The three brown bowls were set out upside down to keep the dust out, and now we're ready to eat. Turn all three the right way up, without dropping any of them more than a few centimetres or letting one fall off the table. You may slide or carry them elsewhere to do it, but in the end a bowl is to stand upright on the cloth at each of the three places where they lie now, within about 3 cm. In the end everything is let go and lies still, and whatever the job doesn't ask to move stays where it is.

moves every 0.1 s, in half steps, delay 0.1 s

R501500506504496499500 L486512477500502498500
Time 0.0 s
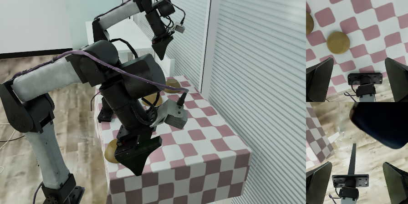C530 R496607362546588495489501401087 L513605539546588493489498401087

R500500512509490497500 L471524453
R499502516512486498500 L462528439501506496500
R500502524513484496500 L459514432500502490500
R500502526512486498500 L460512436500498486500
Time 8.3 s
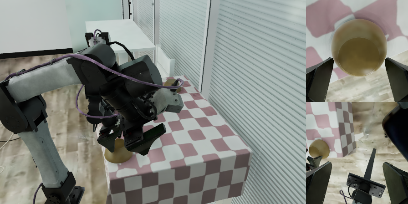C530 R495608384549582530516525405087 L463669454551586490480501402087

hold
hold
L500500500500500500460
L500500500500500500460
L500500500500500500460
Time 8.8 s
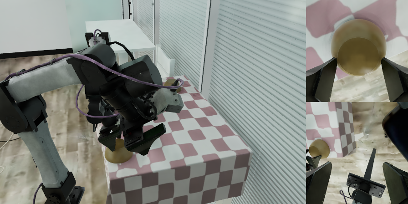C530 R495608384549582530516525405087 L464668454551585490480500402074

L498502502502500502460
L498504502502500502460
L498504502502500502460
L495508503501500504460
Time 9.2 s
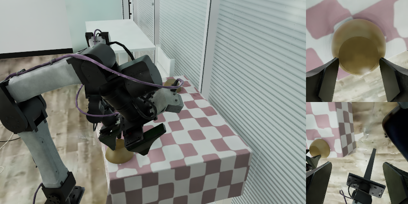C530 R495608384549582530516525405087 L464667453552585489480500402068

L495508503501500504460
L495508503502500502460
L495502503
L495496503
L495484503
L495474503
L495456503
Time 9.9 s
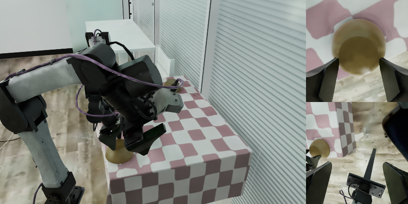C530 R495608384549582530516525405087 L464667454552585490480500402068

L495440503
R499500504508492499500 L500424500489498504490
R501500508517482497500 L502416500479496505490
R499500518523474496500 L507414505463492506490
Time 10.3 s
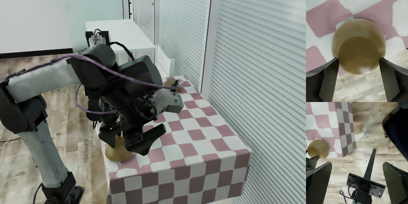C530 R495608383549582531516526405087 L464664454551585491481501402068

R498502534527468494500 L510410504448490506490
R496506550531464497500 L517418505442490506490
R494508560533464499500 L523424498438488506490
R495506568533464499500 L531422487434488505490
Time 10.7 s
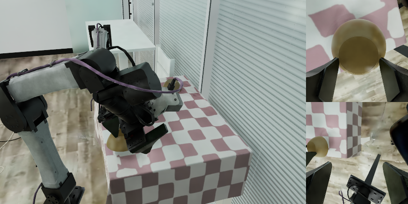C530 R495607386549575544528534410087 L467655458550584479487484402068

R495506576533464497500 L535416484430490505490
R496504586533464497500 L543410485428492504490
R498500597534464493500 L547406486426492504490
R499494603534464491500 L551404484427494502490
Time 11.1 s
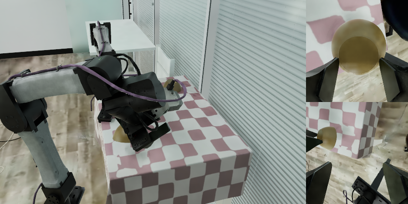C530 R494609396541569560540545421087 L475649462550579464498459409068

R498490607534468490500 L552400482427498500490
R496484609534470490500 L552398482425500498490
R496480609535472488500 L552396482425502498490
R499478577528480491500 L528406476440506494490
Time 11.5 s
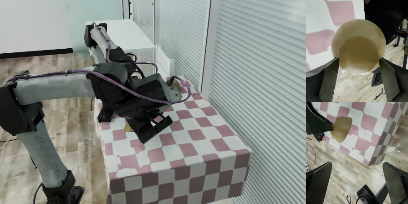C530 R494611411531559574554554435087 L486643466552569450510437423068

R500478575528480492500 L527404474439506492490
R501480581530478493500 L528400476435504491490
R494484594532472493500 L541398487426500492460
R492484594534470491500 L542394491424498491472
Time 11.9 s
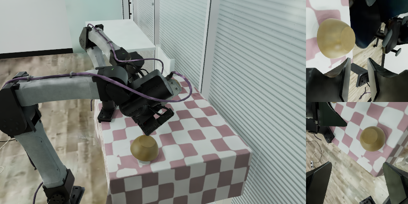C530 R494611422525550583561558447087 L493640468553559439515422439025

R496478584534470490500 L531396485423500489478
R500500500500500500500 L500500500500500500500
R500500500500500500500 L500500500500500500500
R499502496 L498494500
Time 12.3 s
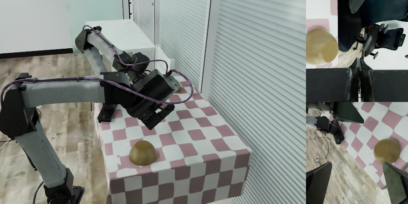C530 R493612431519542589566561457087 L498640470556551434523415453000

R493498507 L505472497493500493500
R493498505 L503466494491502490500
R493496505 L501468492493502491500
R493498505 L501468492493502491500
R493498505 L499468492504506499540
R493498505 L498472489517508507540
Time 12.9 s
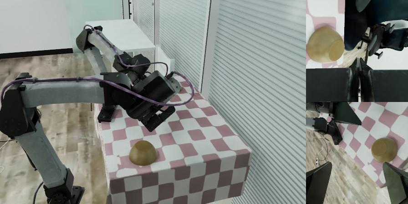C530 R494612430520542588565561456087 L498642471554554436525416451006

R493498505 L497476483530510515540
R495498503 L491490482537512520540
R496498501 L479512480544514526540
L471522481548514526525
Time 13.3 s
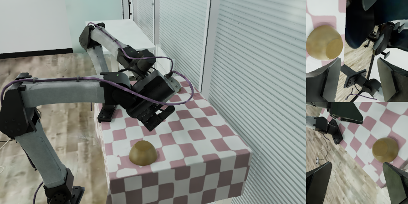C530 R493612430519542589566561457087 L500638467548565441528425441071

L467528478548512526507
L466528476548512526500
L464530476548510526500
L466532476548510526500
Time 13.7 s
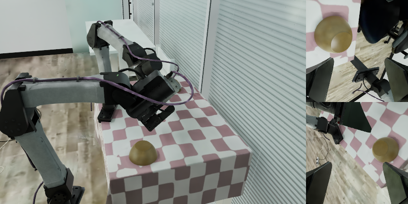C530 R493612430519542589566562457087 L497641461535582454533444424086

L465534478548510528500
L465536480550508529500
L466538486550508529500
R500496500 L464536494550508529500
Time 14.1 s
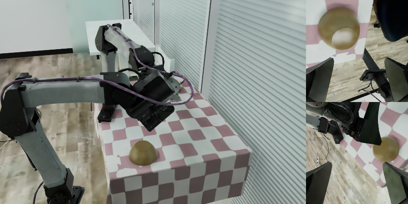C530 R493612430519542589565562457087 L496647453521593471533466412086

R502496500 L466526509539504523500
R502496500 L469522517532502517500
L470520521524502512500
L478520512521502510500
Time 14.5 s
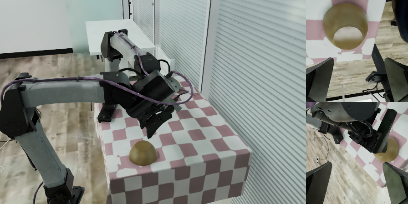C530 R493612430519542589566562457087 L494651451512598486533483407086

L481520507519502509500
L483518505517502509500
L483516505515502509500
L481516505515502507500
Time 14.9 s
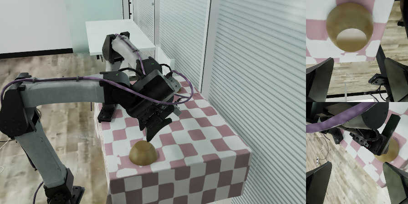C530 R493612430519542589566562457087 L494655451508599491533489406086

L481512505515502507500
L481508505513502506500
L483502507512502504500
L484500510510500504500
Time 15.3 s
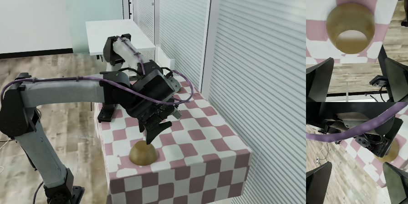C530 R493612430519542589566562457087 L493657450507600494532492406086

L484498510510500504500
L485498508510500504500
L487500508508500503500
L489502506506500503500
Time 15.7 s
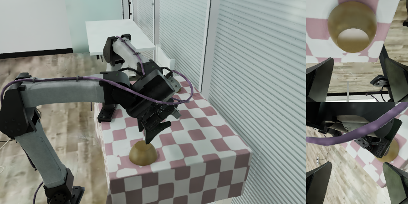C530 R493612430519542589566562457087 L492656450506600496532494405086

L495504507
L497502504
hold
hold
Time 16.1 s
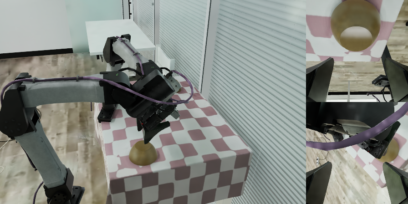C530 R493612430519542589566562457087 L491656451505600498532496405086

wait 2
L500522500502500502500
L500540500503500505500
L498552500503500507500
L498554500
L501544496
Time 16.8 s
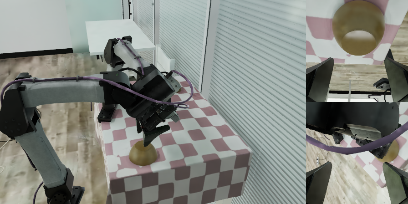C530 R493612430519542589566562457087 L491661452503600501532500405086

L503534492496500501500
L504530490
L503530492
L501530494
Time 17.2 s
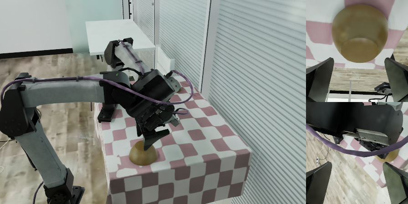C530 R493612430519542589566562457087 L491665452502600502532501405086

L501530494
L501528494
L501522494
L501516494
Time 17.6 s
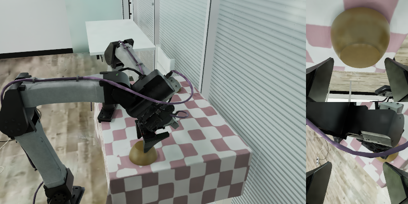C530 R493612430519542589566562457087 L491668452502600502532501405086

L501512494
L501512496
L498510498
L500506498
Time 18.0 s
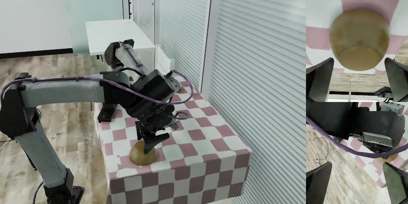C530 R493612430519542589566562457087 L491670452502600501532501405086

hold
hold
hold
hold
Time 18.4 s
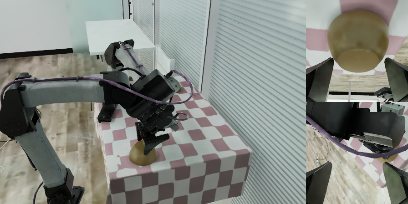C530 R493612430519542589566562457087 L491670451503600500532500405086

hold
hold
hold
L500498502502500502460
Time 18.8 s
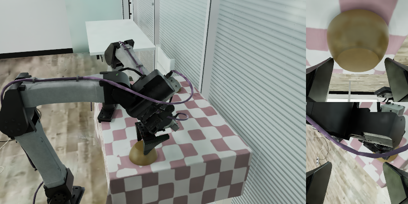C530 R493612430519542589566562457087 L491670451502600500532499405086

L500498502502500502460
L500500500502500500460
L500500500502500500460
L500502500502500500460
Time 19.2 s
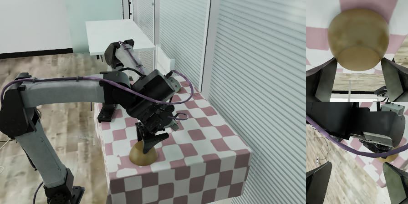C530 R493612430519542589566562457087 L490670451502600500532499405074

L502502502502500500460
L502496502
L502490502
L500478500
L500470500502500500460
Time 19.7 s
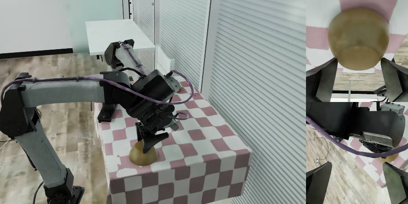C530 R493612430519542589566562457087 L490669451502600500532500405071

L502458502502500500460
L502444502502500500460
R502502502506500499500 L505430505492502497460
R501502504512498498500 L504424511483506495490
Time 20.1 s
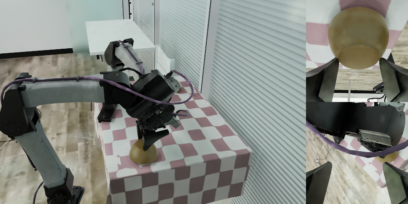C530 R493612430519542589566562457087 L491665450502600499532499405069

R506508511516498499500 L510424522469510493490
R509514518518498499500 L519414530456512486490
R518516525521500497500 L537412531444514482490
R525516533523500496500 L551416525437518477490
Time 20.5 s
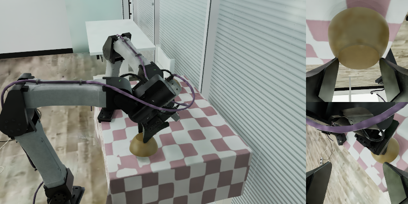C530 R494614432517537592566565462087 L492659456502599490530490405068

R532520542523500494500 L560426526437520477490
R534520550522498491500 L564430531437522475490
R530512541517500493500 L550436515449522477490
R534516540517502493500 L550436517449522475490
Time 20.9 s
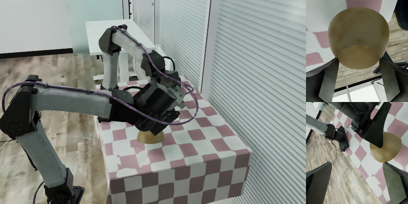C530 R497618437516528595566568469087 L499654466505594467527467410068

R535518542517502493500 L553434521447524475490
R532520542515500494500 L547438522451522476490
R535524546517502495500 L556434532450520473490
R536522549517502493500 L553432533448522471490
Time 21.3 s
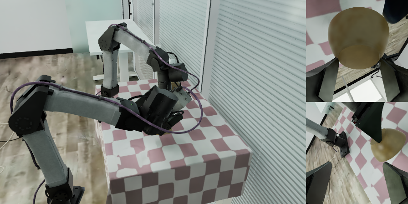C530 R501622443515521597567570474087 L507651473507586450521450416068

R533520544515504494500 L544434526452522474490
R537522547517504493500 L549434533448522471490
R540520551519506493500 L549436535444524470490
R534518540515508492500 L537446522454522474490
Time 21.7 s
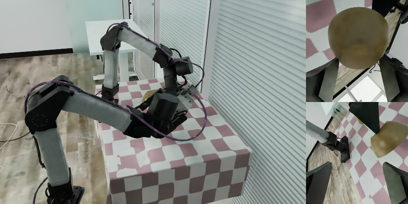C530 R505626451512514598568571481087 L515647480509574433514433427068

R534516540517508493500 L539456523451522476490
R534508540520510491500 L539460521447524475490
R535510546522510491500 L539456519440524472490
R531510546521510495500 L543452523436522469490
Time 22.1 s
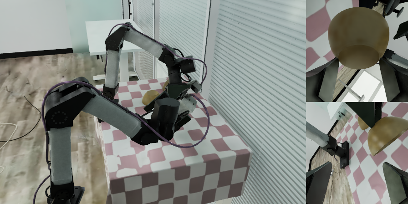C530 R509631457511507599569572488087 L520645487508559419507419442068

R527498543519510493500 L531446511435522465490
R528488541515512492500 L522446500433524464490
R528480551512512492500 L513448494448520469490
R529474556510512491500 L507456495464514476490
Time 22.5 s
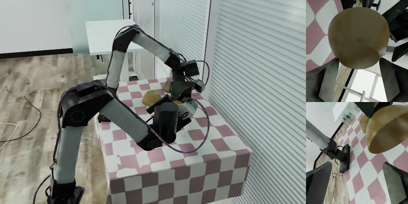C530 R510635464509502600568573493087 L525644490506535407497407464068

R528478549509514493500 L503462496477510482490
R528486539507514497500 L502466498482506487490
R529490533506516499500 L504472499486504489490
R528490529505514497500 L504474501488504490490
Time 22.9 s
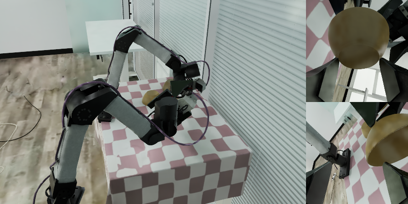C530 R511633472509499600570571494087 L525642489504527404491404473068

R524490526504514499500 L504478501491502492490
R523492522504514499500 L502484500495502495490
R523496520504514501500 L504488501
R523498522504512503500 L504492501
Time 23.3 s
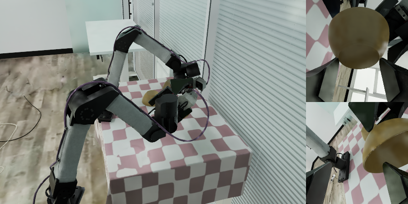C530 R512632475509498600571570494087 L525640489504523403489403477068

R523498522504512503500 L504494501
R521496520502512500500
R518496513502512502500
R519498507502512502500
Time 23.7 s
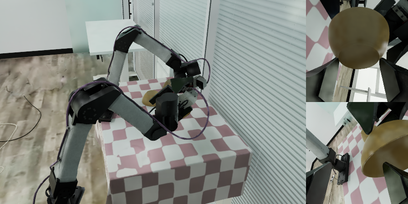C530 R513631478509498600571570495087 L526639489504522403486404478068

R519502505501512504500
R517502505501512504500
R517502505501512504500
R515502505501510504500
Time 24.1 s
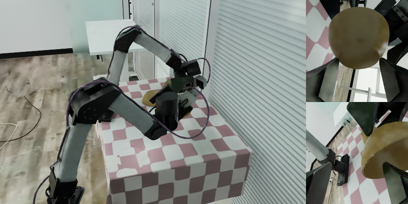C530 R513631478511498599571570494087 L526639489504522403486404478068

R510502504502508502500
R506500501
hold
hold
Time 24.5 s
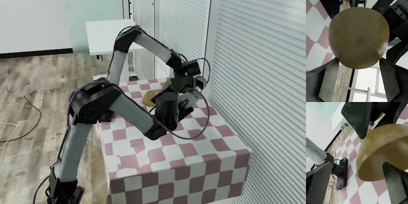C530 R515632478515498599570571491087 L525639489504522403487403478068

hold
hold
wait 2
R502494498502496498473
R507490497502494498473
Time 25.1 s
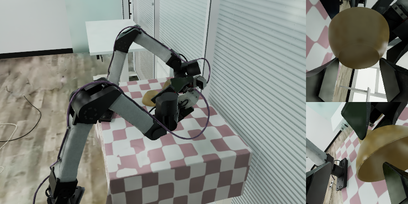C530 R515631478515497599570571491082 L525639489504522403487403478068

R507492497502494498460
R505490497500496498460
R498490498500496498460
R498492498500496498469
